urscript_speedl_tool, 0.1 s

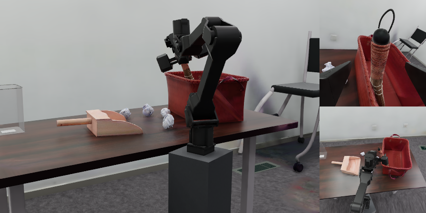R 88 82 1405, 6 21 98, 93 -36 2, 86. Camera 338, 0 19 98, 100 0 0

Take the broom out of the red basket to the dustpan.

speedl(in_tool([-0.006, 0.000, 0.039, -0.10, 0.09, 0.04]), a=5)
rq_move(0)
